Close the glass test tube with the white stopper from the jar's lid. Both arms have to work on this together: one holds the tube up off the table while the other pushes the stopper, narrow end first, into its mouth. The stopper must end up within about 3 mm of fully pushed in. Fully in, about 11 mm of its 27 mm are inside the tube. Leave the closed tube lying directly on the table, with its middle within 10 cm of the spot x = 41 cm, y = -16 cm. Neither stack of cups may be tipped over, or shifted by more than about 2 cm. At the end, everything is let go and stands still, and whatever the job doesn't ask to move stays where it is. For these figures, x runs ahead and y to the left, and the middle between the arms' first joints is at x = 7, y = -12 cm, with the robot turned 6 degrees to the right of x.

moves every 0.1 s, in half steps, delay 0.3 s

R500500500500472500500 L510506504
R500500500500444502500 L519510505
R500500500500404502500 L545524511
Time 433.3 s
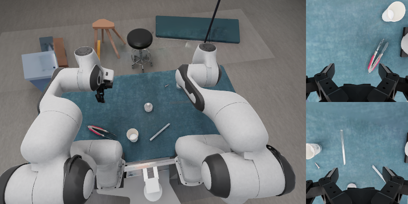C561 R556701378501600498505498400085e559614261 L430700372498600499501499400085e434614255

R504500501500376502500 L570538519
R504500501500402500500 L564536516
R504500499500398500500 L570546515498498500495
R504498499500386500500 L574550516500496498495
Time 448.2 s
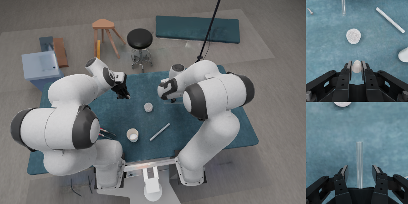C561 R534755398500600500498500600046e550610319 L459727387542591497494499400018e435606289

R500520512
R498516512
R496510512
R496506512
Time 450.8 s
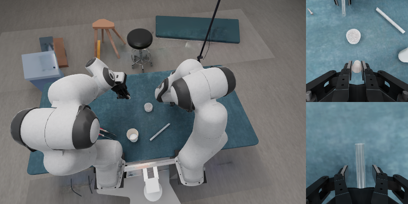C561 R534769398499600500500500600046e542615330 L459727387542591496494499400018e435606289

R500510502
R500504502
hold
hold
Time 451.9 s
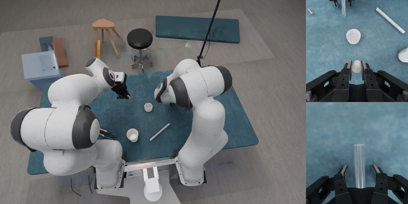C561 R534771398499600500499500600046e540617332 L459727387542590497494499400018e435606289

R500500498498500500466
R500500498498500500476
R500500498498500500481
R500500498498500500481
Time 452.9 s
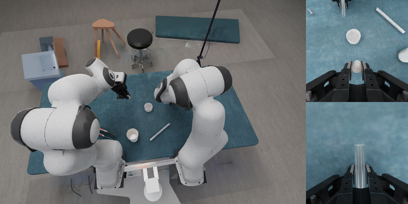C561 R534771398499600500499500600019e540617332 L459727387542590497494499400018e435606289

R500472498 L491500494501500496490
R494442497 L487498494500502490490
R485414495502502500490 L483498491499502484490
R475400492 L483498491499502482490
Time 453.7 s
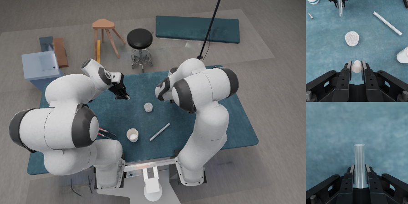C561 R533761400502600498499502600019e545613325 L457726386550586496493499400018e434606290

R436410455503508507490 L485500495498504477490
R430418454503508509490 L485500495497504479490
R423428451502508512490 L485500495497504479490
R417436450504508515490 L485502495498504477490
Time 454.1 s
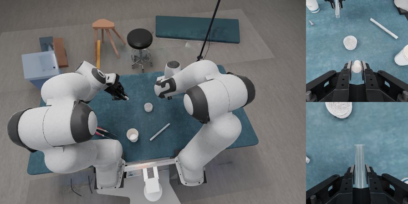C561 R526747398501600498503502600019e552609315 L455726384560580494490499400018e432606292

R415442448503508519490 L483502495498504477490
R410452445503508521490 L483502495498504477490
R406460444502508523490 L482502497498504477490
R406466444502508523490 L482502497497502479490
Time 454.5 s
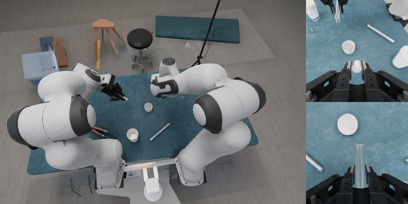C561 R517739395497600499505501600019e556607308 L454725383567574492488500401018e431606295

R403472446502510523490 L482504497495502479490
R401478448504510523490 L483504495495504479490
R400482452504510523490 L483504495496504477490
R402490452506510523490 L483504495496504477490
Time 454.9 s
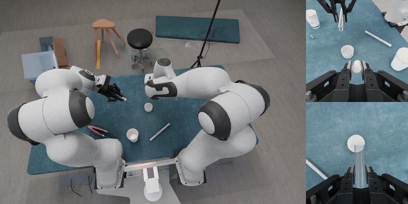C561 R503734389489599499507502600019e559606304 L451724382575565490486500401018e429606300

R404496454506510525490 L483504495495504479490
R409500459506512523490 L483506495495504479490
R434502469505510519490 L486506498496502485490
R445506475505510517490 L488506498496502487490
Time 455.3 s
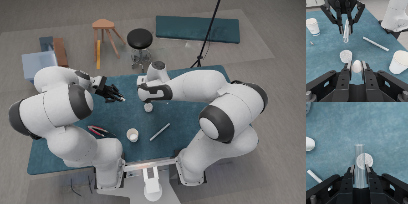C561 R489732383480598500510502599019e558606303 L449724381582556487484501401018e427607305

R452508482505510517490 L490506498496502489490
R456510485508508515490 L492504497495502491490
R462512486508506513490 L492506497497502493490
R470510487508504511490 L492506497497500493490
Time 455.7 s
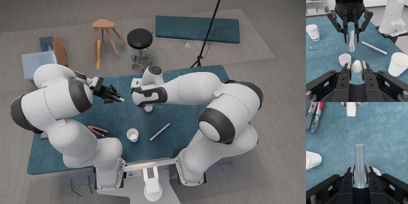C561 R478732379471596501514503599019e556606303 L448724380586549486483501401018e425609310

R475508490506504511490 L492506497497500495490
R479506491507504509490 L492506497
R483506493507504509490 L492504497497500495490
R485506495506504511490 L491504494
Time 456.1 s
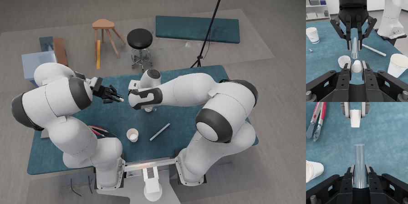C561 R472733377466594503516503599019e554607304 L447723380588545484482501402018e424609312

R485508495508506513490 L489504494
R490506498508504511490 L489506494496500497490
R496506499507504507490 L491506494
R504504501508502503490 L493506495
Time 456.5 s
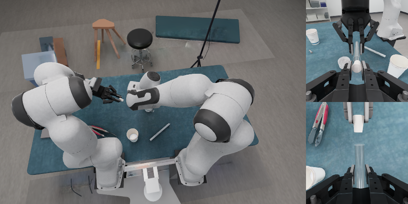C561 R469734375462592504518503598019e552607305 L447723380589544484482501402018e424610313

R506502501506502501490 L493506495
R506500501506502501490 L495506495
R506500501506502501490 L495506495
R506500499 L497506495
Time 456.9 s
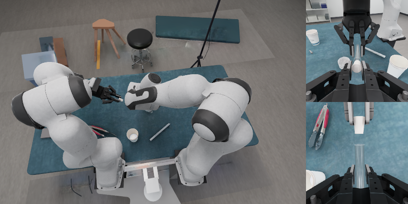C561 R467734375459591505518503598019e551607305 L446723380589542484482501402018e423610314

R505500497 L498504498
R503498496
R500496498
R500496498
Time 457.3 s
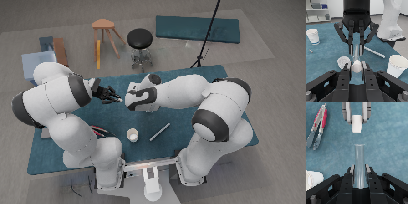C561 R467735376459591507519501598019e551607305 L445724380589542485483500401018e423610315

R500496498
R500496498
R500496498
R500496498
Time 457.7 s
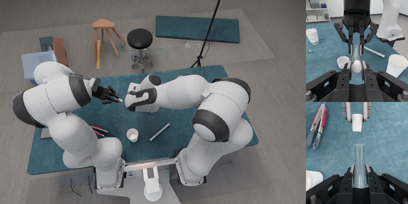C561 R468735375459591508519500598019e551607305 L445724379589542484482500402018e423610315

hold
hold
hold
hold
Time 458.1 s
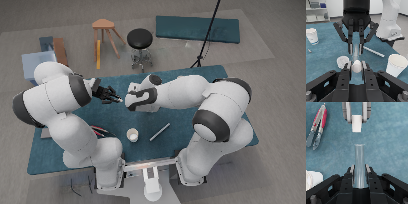C561 R468734375459591508519500598019e551607305 L445724379589542483482500402018e423610315

hold
L506500501
L512502502
L515502505
L518504503
L520506503
L518508503
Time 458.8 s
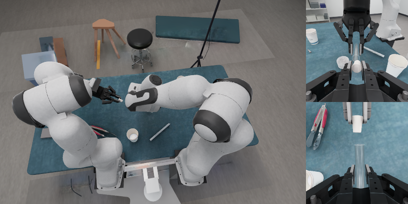C561 R468734375459591508519500598019e551607305 L446724379589542483481500402018e423610315

L518508501
L516510503
L516510503
L514510502
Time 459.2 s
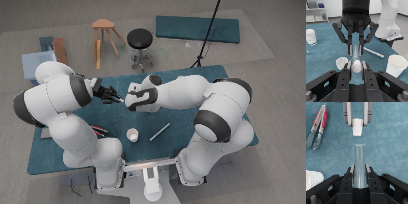C561 R468734375459591508519500598019e551607305 L447724379589542481480500402018e424610315

L514508502
L512508502
L512508504
L510508504
L506504501
hold
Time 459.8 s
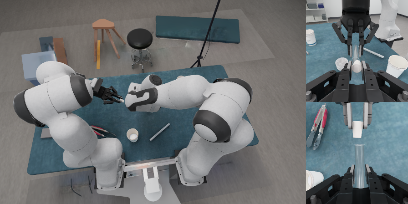C561 R468734375459591508519500598019e551607305 L448725379589542481480499402018e424611316

hold
L496496499
L496496499
L498496500
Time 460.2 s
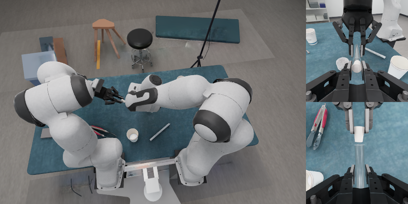C561 R468734375459591508519500598019e551607305 L450726379589542483482499402018e424611316

L500496500
L502496498
hold
hold
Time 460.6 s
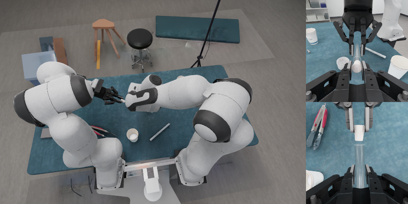C561 R468734375459591508519501598019e551607305 L449726379589542484482499402018e424610315

hold
hold
hold
hold
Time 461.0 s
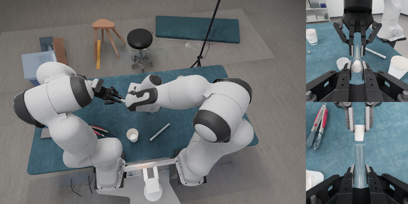C561 R468734375459591507519501598019e551607305 L449725379589542484482500402018e424610315

L498500502
L497498504
L497500504
L500500502
hold
L502502502
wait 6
L500500502
L495498503
L498498502
L500500502
hold
hold
L502500502
hold
hold
hold
hold
hold
L502502500
L504502501
L506504499
L508506499
L511508498
L513508496
L513510494
L515512492
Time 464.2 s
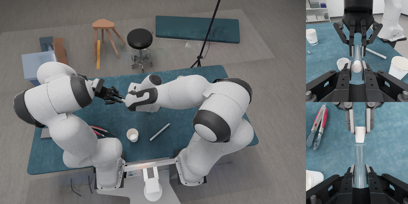C561 R468734375459591507519501598019e551607305 L450725380589542484482500402018e424610315

L515512492
L520512491
L515510494
L509508493
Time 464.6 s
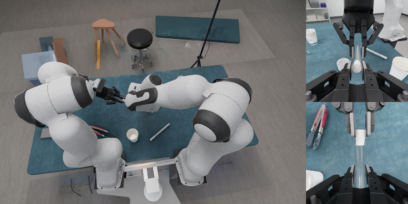C561 R468735375459591507519501598019e551607305 L452726379589543484482499402018e425610315

R496498497 L507506495
R496498497 L507504495
R498498498 L505504495
L505504495
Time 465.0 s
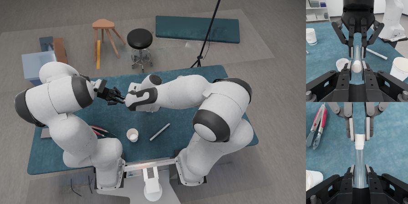C561 R468735376459591508519501598019e551607305 L453727379589543484482499402018e425610315

L505504497
L505504497
L503502496
L503502496
L502502498
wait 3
R498498500
R496496499 L496498499
R496496499 L492496501
R496496499 L492496501500500498529
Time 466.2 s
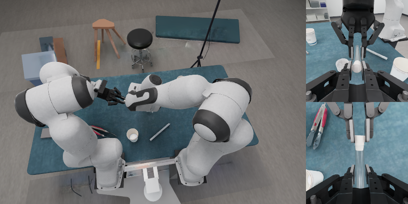C561 R468735375459591507519501598019e551607305 L454727379589543484482499402018e425610315

R496496499 L492496501500500498529
R496496499 L492496501500500498529
L489494502500500500520
R510506502 L487494504500500500512
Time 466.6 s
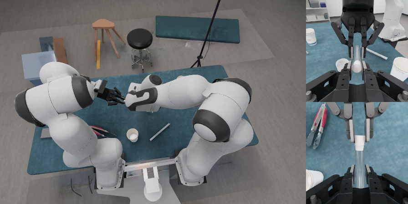C561 R468735375459591507519501598019e551607305 L454727379589543484482500402022e425610315

R512506502 L487494506
R512506502 L487494506
R512506502 L489494504
R512506502 L491494505
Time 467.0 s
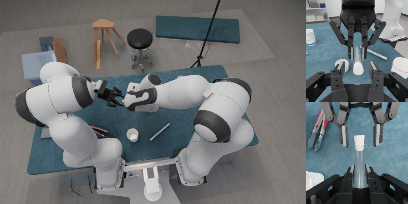C561 R466733375458590507518500598019e551607305 L454728378589542483482500402047e425610315

R510506502 L494496501
R506504501 L496496497
L499498496
L499500496
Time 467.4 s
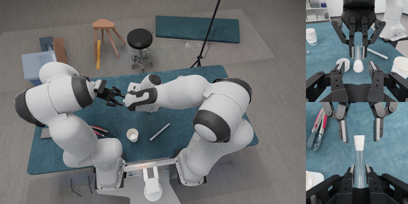C561 R467734375458591507519501598019e551607305 L453727379589543484483500402047e425610315

R500510500500500498490 L484492501
R500520500499500494490 L469486505
R500548500498500486490 L445472511
R498574502496500477490 L428462517
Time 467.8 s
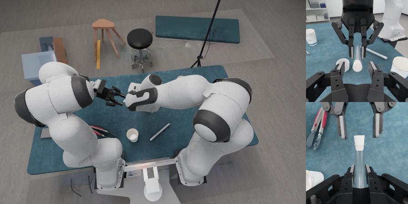C561 R468735375459591507520501598019e551607305 L452727379589542483481500402047e424610315

R495576503496500477490 L439466516
R491588507495500471490 L438462518
R486596512495502467490 L443460517
R482590513495502467490 L449464516
